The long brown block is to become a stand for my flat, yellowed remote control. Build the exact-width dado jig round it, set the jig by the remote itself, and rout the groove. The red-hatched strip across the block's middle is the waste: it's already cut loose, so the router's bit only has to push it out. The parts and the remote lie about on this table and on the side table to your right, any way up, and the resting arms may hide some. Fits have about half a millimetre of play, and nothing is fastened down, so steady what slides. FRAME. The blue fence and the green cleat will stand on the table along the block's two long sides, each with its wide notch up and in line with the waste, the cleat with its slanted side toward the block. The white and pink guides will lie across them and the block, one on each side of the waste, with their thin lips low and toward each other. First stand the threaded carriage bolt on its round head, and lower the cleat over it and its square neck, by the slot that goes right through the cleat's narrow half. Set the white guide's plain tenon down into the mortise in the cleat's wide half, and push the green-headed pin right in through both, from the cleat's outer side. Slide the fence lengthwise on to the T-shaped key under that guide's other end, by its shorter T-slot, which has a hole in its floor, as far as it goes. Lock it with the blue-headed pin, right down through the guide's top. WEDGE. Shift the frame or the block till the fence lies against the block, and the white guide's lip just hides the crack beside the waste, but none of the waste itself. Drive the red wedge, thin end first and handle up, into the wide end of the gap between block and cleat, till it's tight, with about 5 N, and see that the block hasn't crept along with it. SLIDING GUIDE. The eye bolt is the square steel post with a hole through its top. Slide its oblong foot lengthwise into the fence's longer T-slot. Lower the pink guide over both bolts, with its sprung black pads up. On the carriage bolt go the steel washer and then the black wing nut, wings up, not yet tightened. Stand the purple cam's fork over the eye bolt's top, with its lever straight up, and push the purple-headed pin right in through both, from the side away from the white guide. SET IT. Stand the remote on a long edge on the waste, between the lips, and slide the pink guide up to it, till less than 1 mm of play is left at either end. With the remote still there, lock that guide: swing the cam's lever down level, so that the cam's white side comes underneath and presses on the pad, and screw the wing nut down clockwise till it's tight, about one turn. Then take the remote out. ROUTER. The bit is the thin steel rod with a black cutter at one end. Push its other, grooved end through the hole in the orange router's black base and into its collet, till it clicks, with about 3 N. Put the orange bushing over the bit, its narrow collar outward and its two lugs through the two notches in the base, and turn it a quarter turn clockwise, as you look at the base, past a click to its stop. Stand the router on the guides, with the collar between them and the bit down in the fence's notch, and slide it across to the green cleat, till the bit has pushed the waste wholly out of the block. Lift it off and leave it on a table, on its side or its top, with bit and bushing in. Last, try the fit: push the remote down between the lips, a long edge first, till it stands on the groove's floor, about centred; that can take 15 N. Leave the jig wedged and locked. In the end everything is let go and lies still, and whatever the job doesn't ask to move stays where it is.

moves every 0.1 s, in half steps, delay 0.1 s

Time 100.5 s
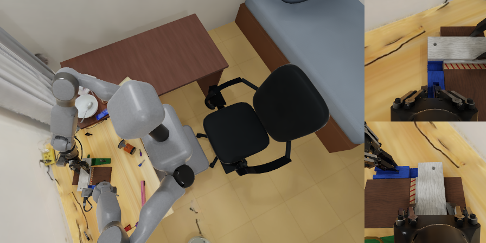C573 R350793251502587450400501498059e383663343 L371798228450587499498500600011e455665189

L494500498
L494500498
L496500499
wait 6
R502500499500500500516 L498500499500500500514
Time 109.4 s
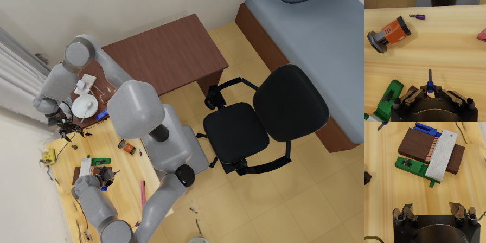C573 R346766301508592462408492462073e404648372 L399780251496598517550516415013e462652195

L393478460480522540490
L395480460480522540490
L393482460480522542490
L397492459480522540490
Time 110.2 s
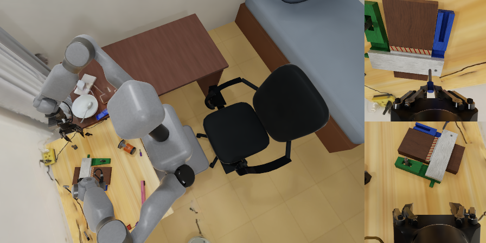C573 R346766301508592462408492462073e404648372 L352774233438579499508506401014e457657195

L478544488491510516490
L497526497496506505490e489524489
L506514500e499514489
hold
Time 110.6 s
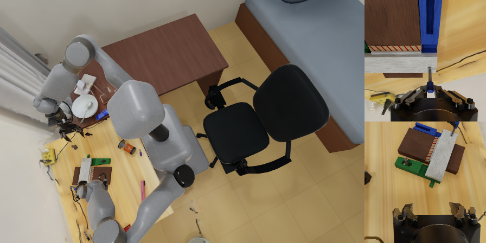C573 R346766301508592462408492462073e404648372 L347780230430572499502500400014e453662193

L499498504
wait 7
L500504500
L500508500
L500508500
L501508498
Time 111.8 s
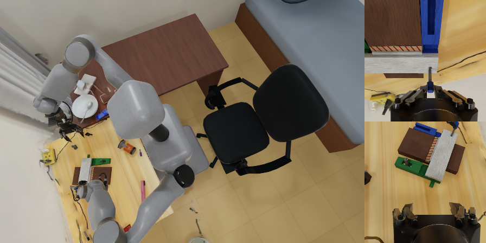C573 R346766301508592462408492462073e404648372 L347781231430572499501500400014e452664193

L501508498e499514489
L501510498e499516487
L499508502
L499508502
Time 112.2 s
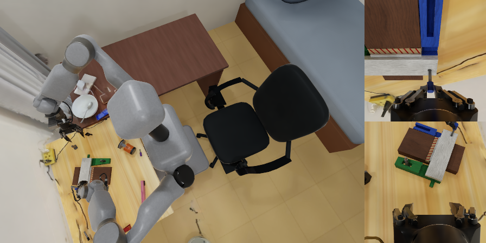C573 R346766301508592462408492462073e404648372 L347783230430572499501500400014e452665191

L500510500
L500510500
L502512501
L502512501
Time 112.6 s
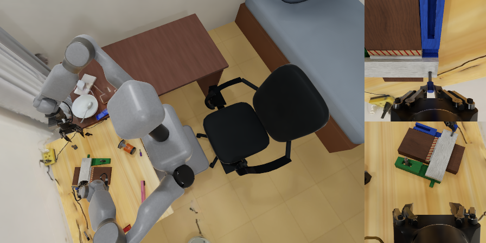C573 R346766301508592462408492462073e404648372 L347784231430572499502500400014e451667191

L502512501e499516489
L500512500e499518489
L500512500
L500510500
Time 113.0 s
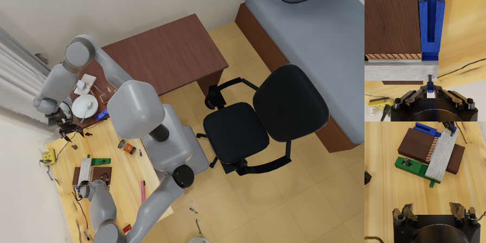C573 R346766301508592462408492462073e404648372 L347787231430572499501500400014e451669190

L500510500
L502510501
L502512501
L502512499
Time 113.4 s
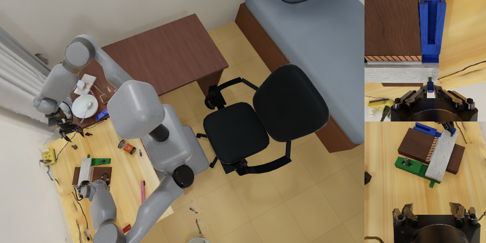C573 R346766301508592462408492462074e404648372 L347788231430572499502500400014e450670189

L502512499
L502512501e498514491
L502510501e498514491
L500508500
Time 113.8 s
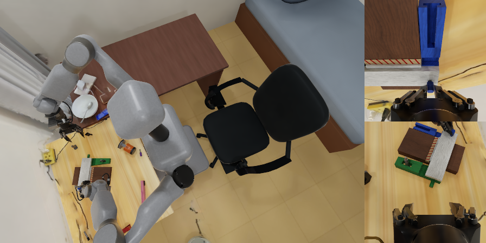C573 R346766301508592462408492462074e404648372 L348790231430572499501500400014e450672189

L500506500
L500504500
L500504500
L500506500
L500506500
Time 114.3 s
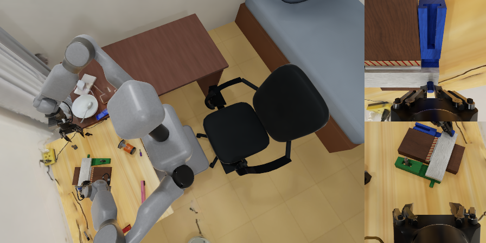C573 R346766301508592462408492462074e404648372 L347791230430572499501500400014e450673188

L502504501
L500500500
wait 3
L500500500500500500514
L500500500500500500506
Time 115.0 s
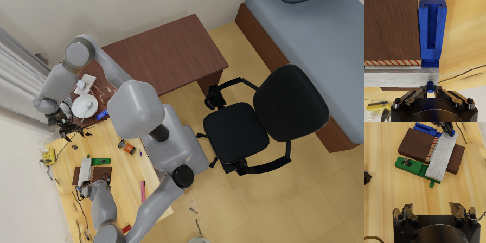C573 R346766301508592462408492462074e404648372 L347791230430572499501500400014e450673188

hold
hold
hold
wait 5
L508492500500500500518
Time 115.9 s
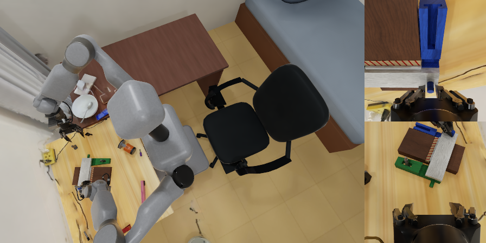C573 R346766301508592462408492462074e404648372 L347791230430572499501500400020e450673188

L518484501500500500518
L529474500500500500512
L535468499500502500500
L553464488497512495500
